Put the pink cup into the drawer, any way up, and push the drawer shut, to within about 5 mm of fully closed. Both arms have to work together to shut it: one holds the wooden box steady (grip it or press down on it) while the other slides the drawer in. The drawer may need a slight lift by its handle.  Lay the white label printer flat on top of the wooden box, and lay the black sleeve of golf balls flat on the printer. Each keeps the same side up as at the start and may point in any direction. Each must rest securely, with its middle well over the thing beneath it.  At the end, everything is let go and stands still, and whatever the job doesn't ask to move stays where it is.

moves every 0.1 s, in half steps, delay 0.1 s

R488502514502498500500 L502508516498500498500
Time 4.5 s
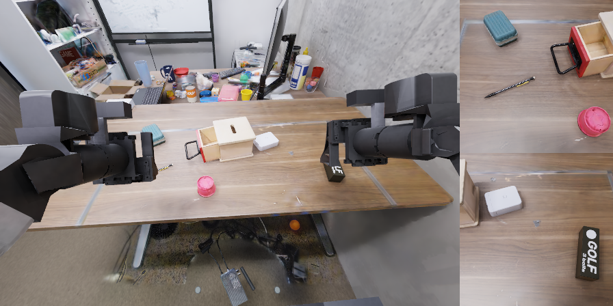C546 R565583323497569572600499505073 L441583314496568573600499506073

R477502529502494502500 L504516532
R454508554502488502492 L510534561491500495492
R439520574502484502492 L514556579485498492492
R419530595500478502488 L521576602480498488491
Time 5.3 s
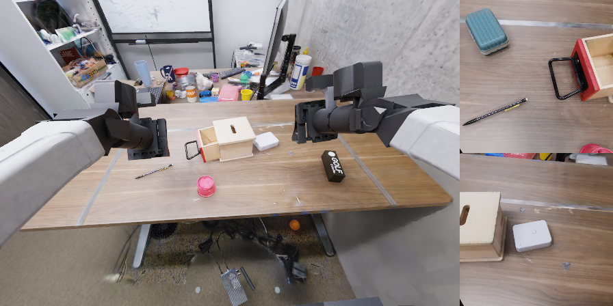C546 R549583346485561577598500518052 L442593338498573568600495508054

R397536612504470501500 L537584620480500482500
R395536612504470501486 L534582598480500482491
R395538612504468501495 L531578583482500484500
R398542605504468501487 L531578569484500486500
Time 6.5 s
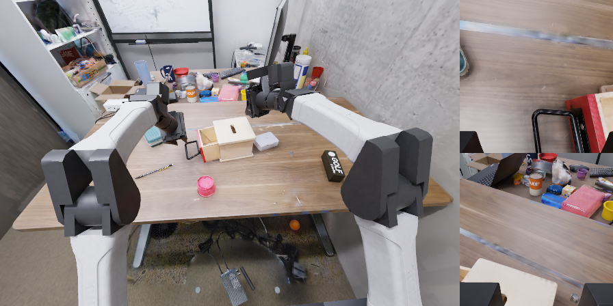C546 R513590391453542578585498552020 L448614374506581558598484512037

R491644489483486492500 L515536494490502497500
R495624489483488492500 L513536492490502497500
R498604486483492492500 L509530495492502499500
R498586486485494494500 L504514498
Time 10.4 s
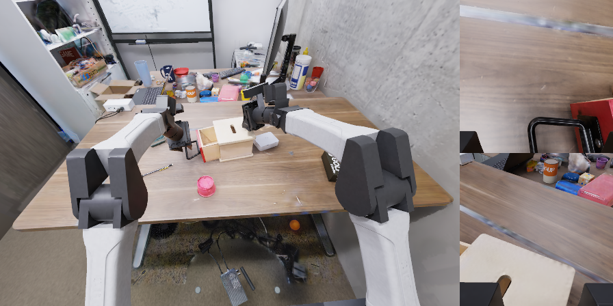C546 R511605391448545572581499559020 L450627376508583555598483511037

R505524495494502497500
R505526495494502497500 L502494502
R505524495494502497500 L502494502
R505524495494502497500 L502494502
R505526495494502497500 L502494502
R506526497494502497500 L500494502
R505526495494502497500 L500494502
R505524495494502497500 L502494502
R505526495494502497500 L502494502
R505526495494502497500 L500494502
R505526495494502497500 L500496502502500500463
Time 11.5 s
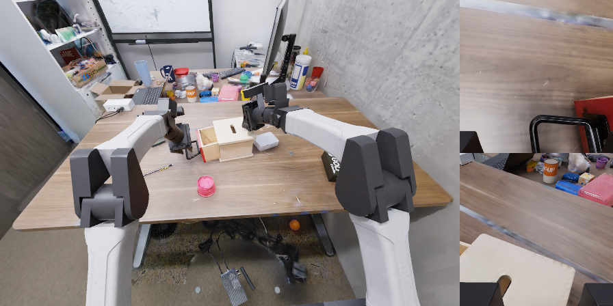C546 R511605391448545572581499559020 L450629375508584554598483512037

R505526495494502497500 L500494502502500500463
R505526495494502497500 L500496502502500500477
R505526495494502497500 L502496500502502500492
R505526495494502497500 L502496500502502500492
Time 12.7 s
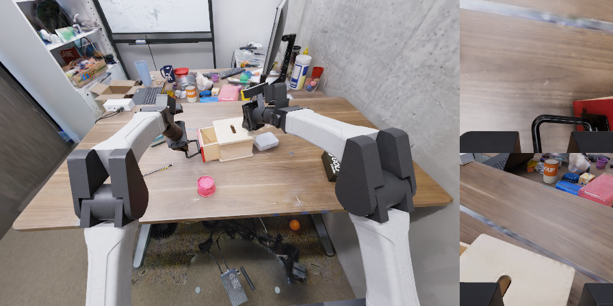C546 R511605391448545572581499559020 L450626375508584553597482514008

R505526495494502497500 L464510504
R505524495494502497500 L474510503
R505526495494502497500 L481512496
R505526495494502497500 L483510496
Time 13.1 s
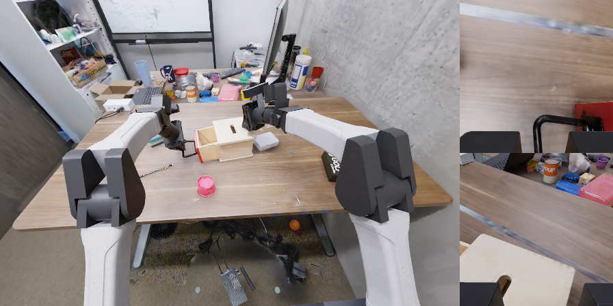C546 R511605391447545572580499559020 L446626376509583555597481513007

R505526495494502497500 L483510496
R505526495494502497500 L483508496
R505526495494502497500 L483508496
R505526495494502497500 L483510496
R505526495494502497500 L485508496
R505524495494502497500 L487508496
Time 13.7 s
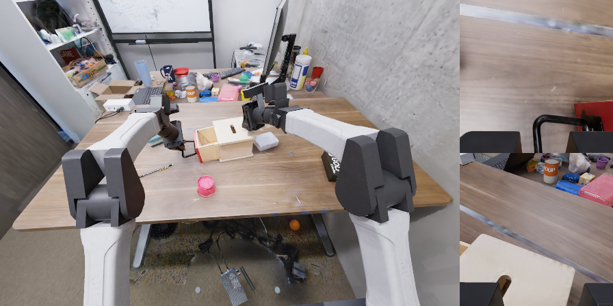C546 R510605391447545572580499559020 L446626376510583555597481512007

R505526495494502497500 L487508496
R506526497494502497500 L490506497
R506524497494502497500 L490504497
R504524498494502497500 L490504497
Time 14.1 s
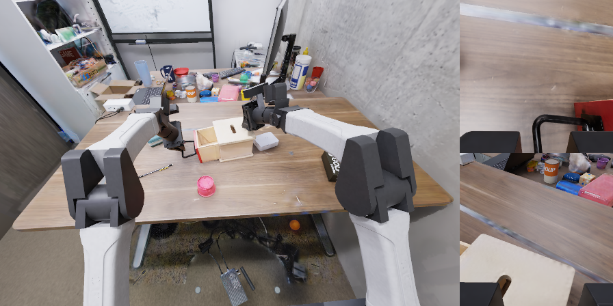C546 R510605391447545572580499559020 L446626376511583555598481510007

R503524496494502497500 L492504497
R504524498494502497500 L494504497
R506524497494502497500 L494504499
R506522497496502497500 L494502499
R506522497496502497500 L494500499
R506524497494502497500 L494500499
R506526497494502497500 L494502499
R506524497494502497500 L496502499
R506524497494502497500 L496500499
R506524497494502497500 L496500500
R504524498496502497500 L496500500
R504524498496502497500
R506524497494502497500
R506524497494502497500
R506524497494504497500
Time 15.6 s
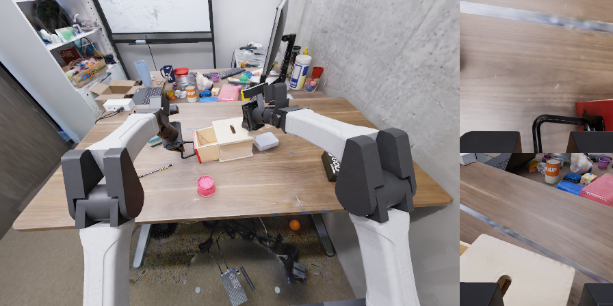C546 R510605391447545571580500560020 L445627375509583554598483511007

R506524497496504497500 L506498503
R506524497494504497500 L521496503501504494493
R508524497494504497500 L529496504503506494493
R508524499494504497500 L527496505503504494494
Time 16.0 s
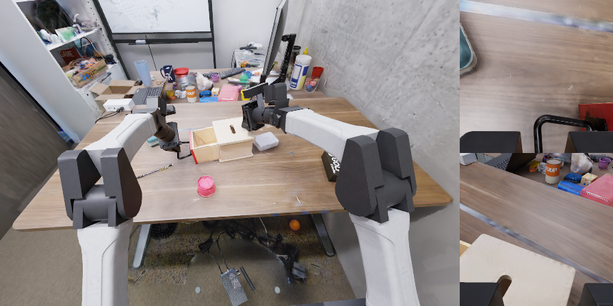C546 R510605390446545571580500560020 L441627375505584554598485514007

R508524497494504497500 L521498503501504494494
R508524497494504497500 L519498504501504494536
R506524497494504497500 L519498504501502494536
R506524497494504497500 L517498504501502496530
R508524497494504497500 L510498503502500498508
R508524499494504497500 L506498503
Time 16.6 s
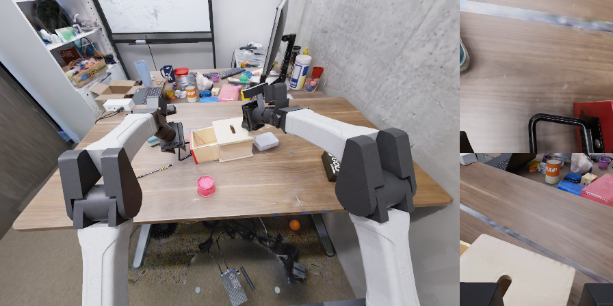C546 R510605390446545571580500560020 L443627375508583554598483512044

R508524499494504497500
R508524497494504497500
R506524497494504497500
R506524497494504497500
R506524497494504497500 L498482496
R508524499494504497500 L497464494
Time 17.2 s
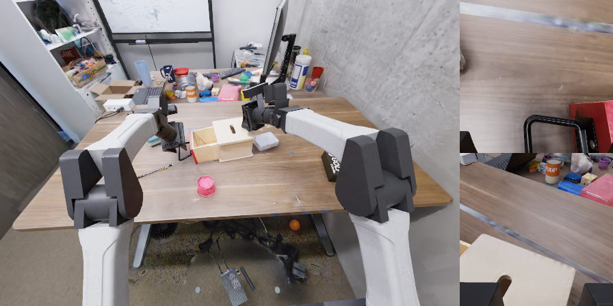C546 R510605390446545571580500560020 L444627376509583555598482511042

R508524499494504497500 L497426492
R508524499494504497500 L496384499506500501500
R506524497494504497500 L499364504514500502500
R506524497494504497500 L503378496516500502500
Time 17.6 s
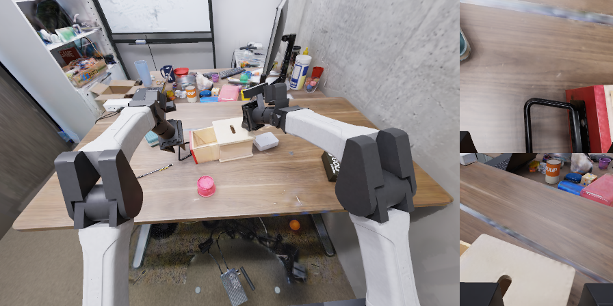C546 R510605390446545571580500560020 L444620372509586550598482512042

R506524497494504497500 L508414481512506500505
R508524499494504497500 L509420479518514502505
R508524499494504497500 L518420466524526501508
R508524499494504497500 L524426451526538501505
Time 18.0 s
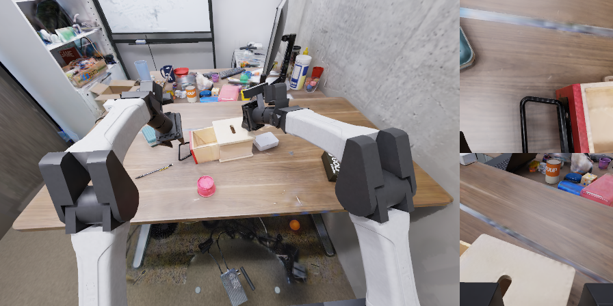C546 R510605390446545571580500560020 L445613370510584553598482510047

R506524497494504497500 L533438429529550502509
R506524497494504497500 L542448418531556502506
R506524497494504497500 L550458397533566504512
R508524499494504497500 L558460386537574503508
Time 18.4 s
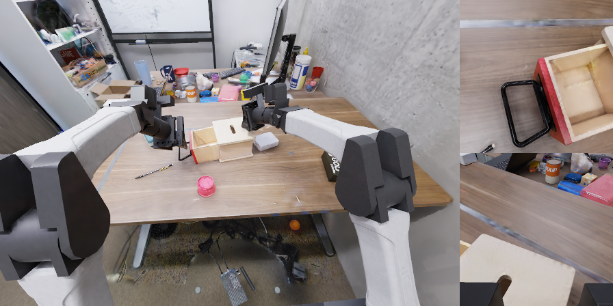C546 R510605390446545571580500560020 L450609359523577560597481487059

R508524499494504497500 L559464390539576503511
R508524499494504497500 L556466402541574503506
R506524497494504497500 L549476421536566501506
R506524497494504497500 L542486430532558502500
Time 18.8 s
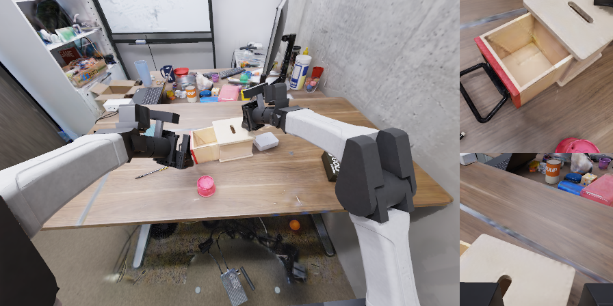C546 R510605390446545571580500560020 L457608344541568560589484457072

R506524497494504497500 L536504437532554502500
R508524499494504497500 L534516435532554502500
R508524499494504497500 L528516446531548502500
R508524499494504497500 L521510459529542502500
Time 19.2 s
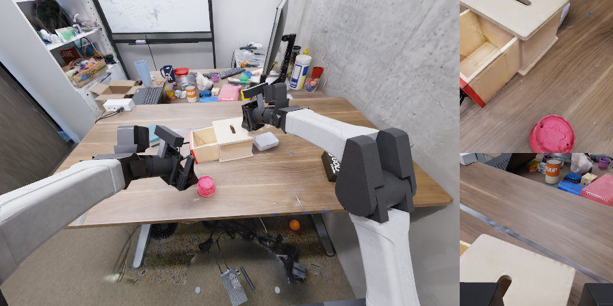C546 R510605390446545571580500560020 L464613331559560554572490431072

R506524499494504497500 L512490480525528503500
R506524497494504497500 L505476491520516501500
R506524499496504497500 L498470502516508502500
R508524499496504497500 L496470502514506502500
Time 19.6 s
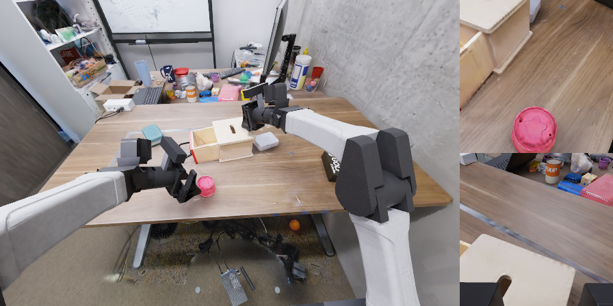C546 R510605390446545571580500560020 L466617327566557549562494422072

R508524499494504497500 L494474503512504502500
R508526497494504497500 L494474503512504502500
R508524497494504497500 L496480500508502501500
R506524497494504497500 L496488500
